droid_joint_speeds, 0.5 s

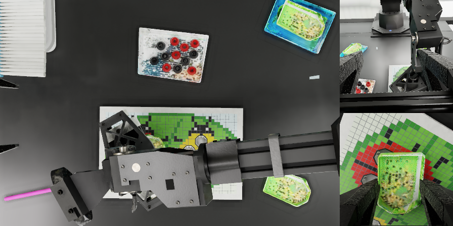R joints 8 40 -18 -1 70 -21, -67 45 22, 1 -1 -100, 88 48 0, 46. L joints 0 -54 70 0 -14 0, -1 175 278, -1 -100 -4, -100 1 1, 59. Camera -4 -2 730, 1 -1 -100, -1 -100 1

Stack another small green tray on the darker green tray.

[-0.06, -0.29, 0.24, 0.00, 0.05, 0.09, 0.41, 0.00, 0.00, 0.00, 0.00, 0.00, 0.00, 0.00]
